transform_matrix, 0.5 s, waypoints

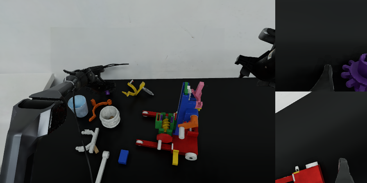R 391 -299 278, 50 -11 -86, -48 -86 -17, 45. L 602 201 28, 49 -21 -85, -7 -98 20, 69. Camera 20 25 635, 68 3 -73, -1 -100 -4
right matrix: 0.721 -0.480 0.500 0.391 -0.499 -0.860 -0.106 -0.299 0.482 -0.173 -0.859 0.278; gripper: 0.045
left matrix: 0.869 -0.074 0.489 0.602 0.036 -0.976 -0.213 0.201 0.493 0.203 -0.846 0.028; gripper: 0.069

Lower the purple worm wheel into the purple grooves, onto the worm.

right matrix: 0.721 -0.479 0.501 0.391 -0.498 -0.861 -0.106 -0.299 0.482 -0.173 -0.859 0.278
left gripper: 0.010
